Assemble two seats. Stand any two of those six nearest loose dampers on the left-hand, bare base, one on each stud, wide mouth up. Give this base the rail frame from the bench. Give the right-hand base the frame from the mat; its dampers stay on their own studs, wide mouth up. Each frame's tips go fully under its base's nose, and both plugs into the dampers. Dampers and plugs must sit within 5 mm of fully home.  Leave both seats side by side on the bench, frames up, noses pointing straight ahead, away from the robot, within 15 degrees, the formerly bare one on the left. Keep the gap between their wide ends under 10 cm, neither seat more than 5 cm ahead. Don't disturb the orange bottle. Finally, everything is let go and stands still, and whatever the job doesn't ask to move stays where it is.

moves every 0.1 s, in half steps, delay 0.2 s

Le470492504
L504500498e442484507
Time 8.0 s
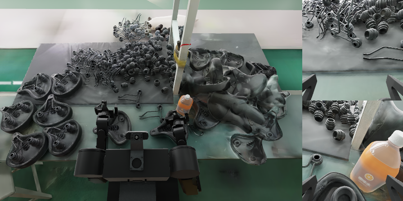C559 R544758384500533594596472510099e568780275 L429762400500539592600503498099e415784290

L510500497500506504500e421476511
L510498497500506504500e423474514
L514498499500506502500e427470520
L512496501e430468524
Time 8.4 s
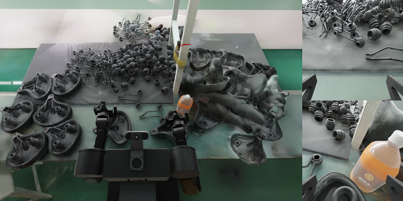C559 R544758384500533594596472510099e568780275 L428762400498539592600502501099e406782292

L512498499500506504500e432466526
L512498497500506504500e434462528
L510496497500506504500e436460529
L512494497500506504500e441458533
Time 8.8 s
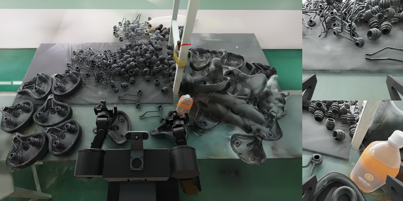C559 R544758384500533594596472510099e568780275 L428762400498539592600502501099e394776296

L512494497502506502500e443456535
L516494495502506502500e445452537
L511494493500506502500e449450538
L515492493500508502500e453448540
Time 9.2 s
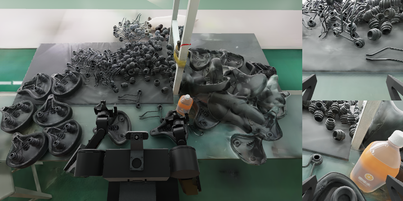C559 R544758384500533594596472510099e568780275 L428763401498539592600503501099e383768302

L511492493502506504500e457448542
L513496493500506502500e461446543
L513496493500506502500e466444545
L511494493500506502500e468442545
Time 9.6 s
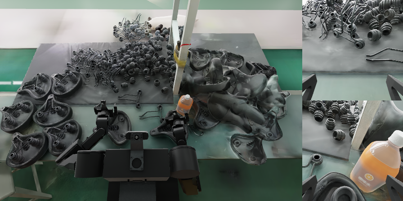C559 R544758384500533594596472510099e568780275 L428762401498538592600503501099e374758310

L511496491500506502500e472442546
L509496491500506502500e476442546
L511498491500506502500e480440546
L509496491500506502500e484440547
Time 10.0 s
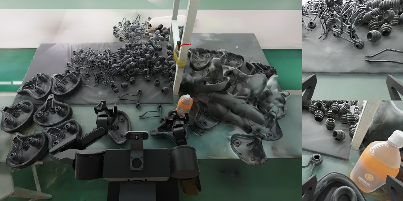C559 R544758384500533594596472510099e568780275 L428762401498538593600502501099e369748320

L509498491498506502500e486438547
L507496489e489442541
L507496489500506502500
L509498489500506502500
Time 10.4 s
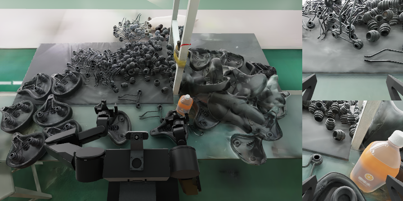C559 R544758384500533594596472510099e568780275 L429761402499538593600502500099e366737329

L503506488
L503506488
L503506490
L503504490
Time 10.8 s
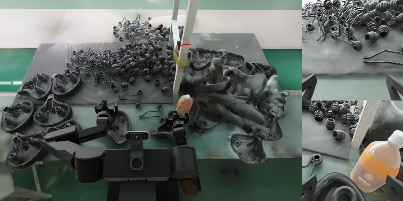C559 R544758384500533594596472510099e568780275 L429760402500537593600503499099e366734331

L501506490
L503506490
L501506490
L501506490
L501506490
L501504490
L501506490
L503504490
L501504490
L503504492
L501504492
L501504492
L501504492
L501504492
L503504492
L501504494
L502502498
hold
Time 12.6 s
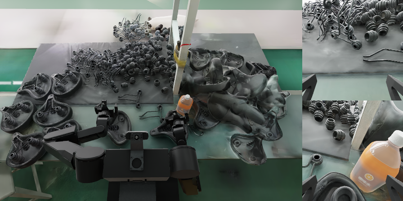C559 R544758384500533594596472510099e569780275 L430761401500537593600503498099e366734331

Re527490506
Re555478513
R496502498e574468520
R496502498e572466524
R494500500e567466529
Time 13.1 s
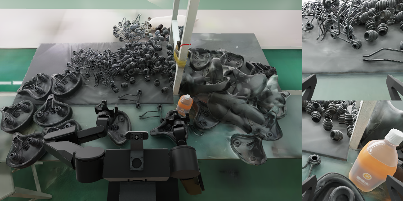C559 R545757384502533594596473507099e574778277 L430761401500538593600503498099e366734331

R492498503e565464535
R494496504e561462539
R494498502e560460541
R496496502e556458544
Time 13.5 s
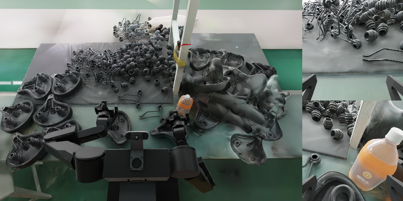C559 R545758384502533594596473507099e587771281 L430761400500538593600503498099e366734331

R494496502e552458546
R496498502e548456548
R494500502e546454550
R496498502e542452553
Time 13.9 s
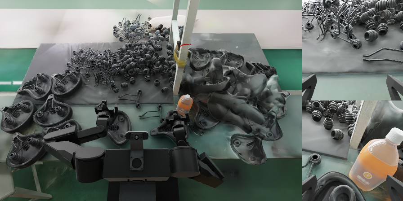C559 R545758384502533594596474508099e597764289 L430761400500538593600503498099e366734331

R496496502e539452555
R498496502e535450555
Re531450556
R496498502e527450558
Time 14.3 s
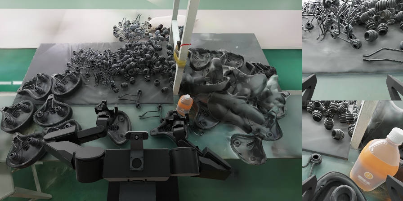C559 R544758384501534594596474508099e604755299 L430761400500538593600503498099e366734331

R496498502e521450558
Re519448559
Re515448559
Re511448561
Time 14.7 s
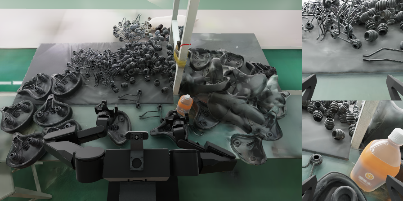C559 R544758385501534594596474508099e609746310 L430761400500538593600503498099e366734331

Re507448562
R498496498e501448560
R498496498e497450560
R498496498e493450559
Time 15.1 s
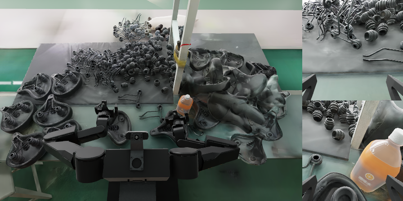C559 R544758385501533594596474508099e610737322 L430761400500538593600503498099e366734331

R498496498e489452559
R498494498e485452559
R496496496e481454558
R492494499e480462550
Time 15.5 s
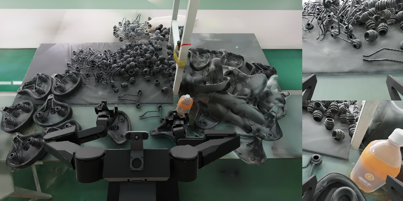C559 R544758385501533594596473508099e608728334 L430761400500538593600503498099e366734331

R486496497
R484494497
R490496497
R490496499
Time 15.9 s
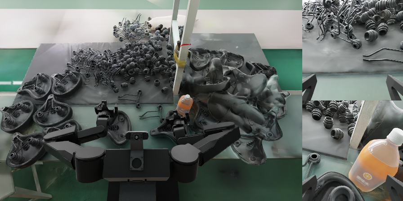C559 R545758385501534594596472509099e606722341 L430761400500538593600503498099e366734331

R490496501
R492496501
R492496501
R492498499
R492500497
R492500499
R492498501
R492498499
R494498499
R492498499
R492498499
R492498499
R492496501
R492498499
R492498499
R492500499
R492496501
R492498499
R492498499
R492498499
R492498501
R476494526492496505477 L509498511496508504466
R462494549482494505477 L520498524491516509466
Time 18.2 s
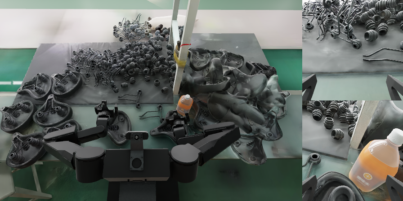C559 R545758385501534594596472509099e606722341 L430761400500538593600503498099e366733331

R454472572487496507487 L517488539493516513479
R469470557496498504500e491498513 L503488534499508510500
R470480555494498504500e491506507 L499498532497508510500
R473498556482500505500 L507504534491512513500
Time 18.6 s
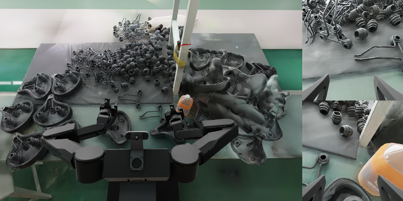C559 R538758392496545589596476516074e605719344 L435759403509542590599507486063e365729334

R464496569482498503500 L506494546493512515500
R471482557494498504500 L501490538499508508500
R479480562494500504500 L503498536497508508500
R477500562482498503500 L511502537493512513500
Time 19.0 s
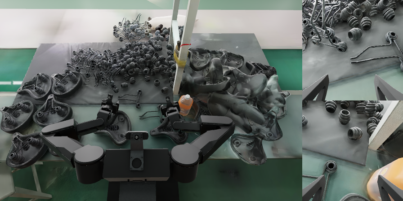C559 R532758401492556583596481522075e602719347 L438759407516548587596513475064e365724338

R469492583484498505500 L510492549495514514500
R479482564494500504500 L505492540497508508500
R489494561494502500500 L509498537495508508500
R485508563486500501500 L521504538493516511500
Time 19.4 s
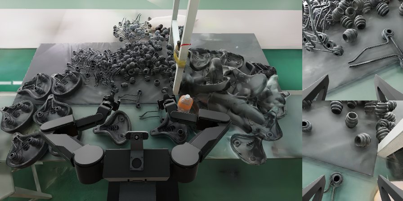C559 R526758412488565575595486527075e599717351 L440759412521553582592518465064e366719340

R479506582484500503500 L522496550495516510500
R481502586488500503500 L517498555493514511500
R491510587488502501500 L517502555493516513500
R493518585484502499500 L515502557495516514500
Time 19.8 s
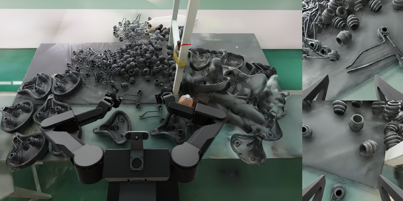C559 R522761422485572568595491531075e594716356 L444760417527559576585522453064e367716344

R495518585486504499500 L515506565497514514500
R495516585488504501500 L516510571497514514500
R497520583486502501500 L516514573497514514500
R503512560490504501500 L507506556501506510500
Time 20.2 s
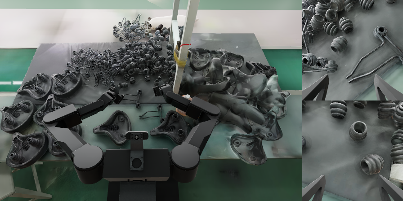C559 R519766436484579559594494534075e586715362 L448761425531565569575527440064e371712350

R505510562492504501500 L503510558501506510500
R497514564488500501500 L511516557499514512500
R496516575488504501500 L510516569499512514500
R497508560492504501500 L507506560501508510500
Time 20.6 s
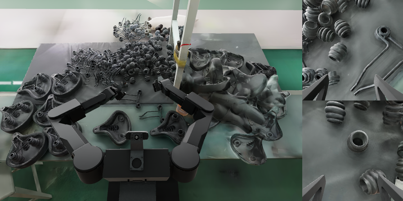C559 R518770447482584551593498536075e578715367 L451765433533569564566531432064e377710355

R507502536496506500500 L500506554503506510500
R511498517 L500508548503506510500
R505494508 L504506546501504508500
R498492504 L507500540501504508500
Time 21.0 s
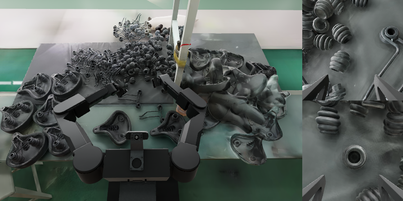C559 R517773455483587547594500535075e570714371 L453768441534572560558534426064e383708361

R496492504 L505498536502504506500
R498492504 L505498532502504506500
R498492504 L502498530
R498492504 L504498530502502504500
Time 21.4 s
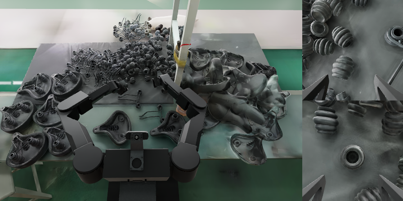C559 R517773455483587547594500535075e570714371 L454770445534574558553535423064e388707364

R498492504 L506496530502504504500
R498492504 L504496526
R498492504 L504492520
R498492504 L503490514
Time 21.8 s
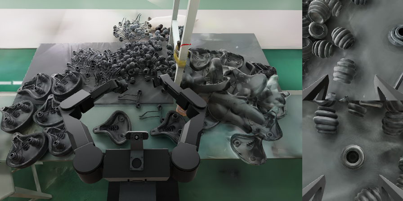C559 R517773455483587547594500535075e570714371 L454771448534575556551536422064e390706366

R498496502 L505490512
L505490512
L505490512
L505490512
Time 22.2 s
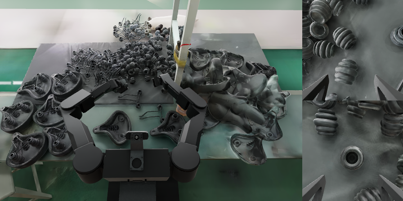C559 R518772456483586547594500535075e570713371 L454771449534575557551536422064e391706366

L505490512
R496498500 L505492510
L502498506
R496500500
hold
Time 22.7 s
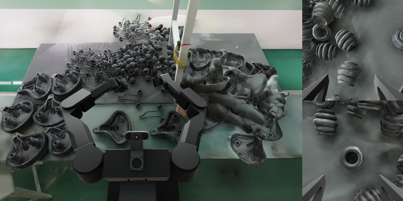C559 R518772456483586547594500535075e570713371 L455770450534575557550537422064e392706367

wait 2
R493522513 L497516510494496504500
R490544525 L492532521489494509500
R494558529 L490540527489492507500
R502560522 L486536525492492505500
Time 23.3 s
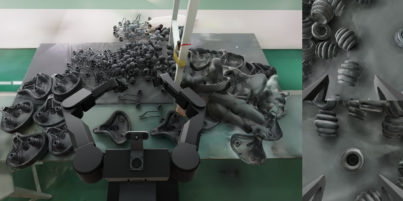C559 R516773458481586547593500536075e568713372 L454772451531577556550537422064e394706368

R513546511496504496500 L483526515496494502500
R514548505496504496500 L487526509
R508548505 L492528503
R502550504 L496534500
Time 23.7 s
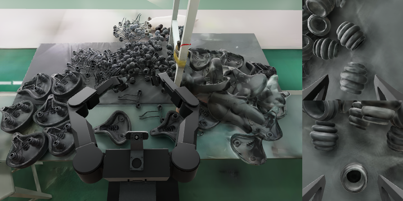C559 R514778463481585548593501536075e559715375 L453776456527579554551536422064e400707371

R500544498 L498530498
R505534494 L496526500
R511526491 L496524498
R509522491 L496526498
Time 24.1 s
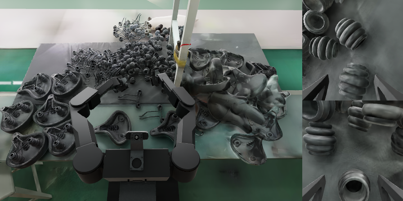C559 R513782466481585548594501535075e554716375 L452780457527579554552535422064e402708371

R507522489 L496528498
R507522489 L496526500
R507522489 L496520498
R507522489 L498516496
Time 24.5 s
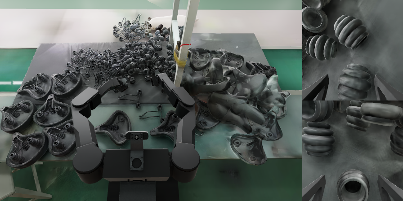C559 R514782466481585548594501535075e554716375 L452782458528579554552535422064e403710372

R507522489 L498512494
R505520492 L499512492
R504512496 L501512492
R504502500 L501512492
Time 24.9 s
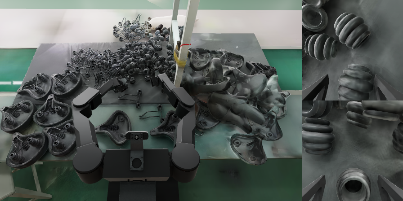C559 R514784465481586547594501535075e554716375 L451783458527579554552535422064e404710372

R506500501 L501512492
R506500501 L501512492
R504500502 L501510494
R504500502 L502504496
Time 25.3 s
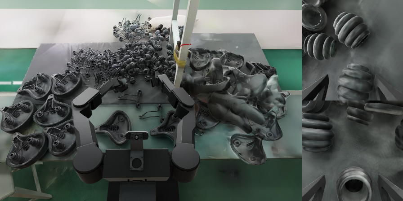C559 R514785464481586547594502535075e554717375 L451784458527580554552535422064e404710372

R506500501
R506500501
R506500501
R504500502
R506500501
R504500502
R504500502
R504500502
R506500501
R506500501
R504500502
hold
R504500502
R504500502
R504500500
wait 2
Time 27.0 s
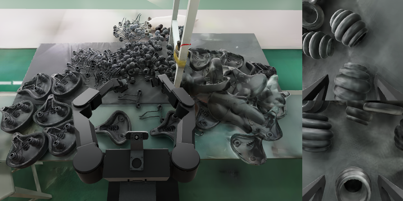C559 R514785464481586547594501535075e554717375 L451785457527580554552535422064e404711372

hold
R498500500500500500460 L500500500500500500465
R498500500500500500460 L500500500500500500465
R500500500500500500467 L500500500500500500478
R500498500500500500481 L500500500500500500483
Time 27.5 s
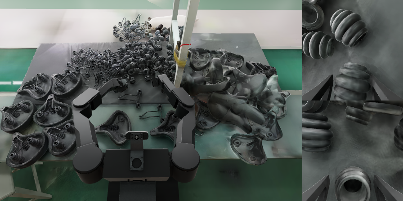C559 R514785464482586547594501535057e554717375 L451785457527580554552535422049e404711372

R498498500500500500481 L500500500500500500483
R498498500500500500481 L500500500500500500483
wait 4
R502468496 L507472487
R503436490 L512444473
R495416484 L517422460
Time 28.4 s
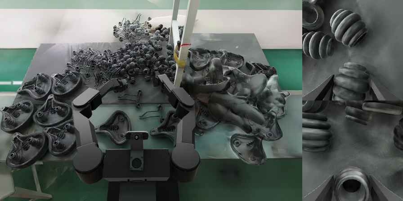C559 R514785464483587547594501534050e555717375 L451785457526580554552535422047e403710372

R493404487504496504490 L511406467504502496490
R474414478506488503490 L509410459500500498490
R461434467504482502490 L504424448494500502490
R461454461502482500490 L502436448494500504490
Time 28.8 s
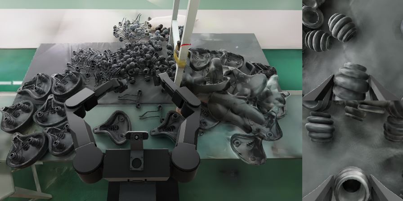C559 R515775460484588545594499534050e563714374 L452775449523583551552534422047e395706369

R456462457502482500490 L494438450495498506490
R456462451502480500490 L490438447494498504490
R451466446504478500490 L485438443494500504490
R449470444504478498490 L475444446493498507490
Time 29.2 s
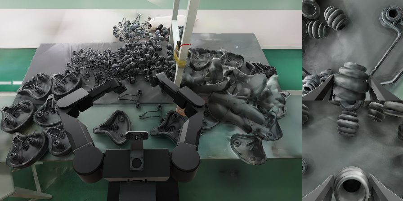C559 R508769451479588543590500544050e567712373 L450767438517587546552532421047e388701365

R449472442502480498490 L474450450493498507490
R449472442502478498490 L470452452493498507490
R469476464502486500490 L480464472
R473476466502488498490 L472468476498498504490
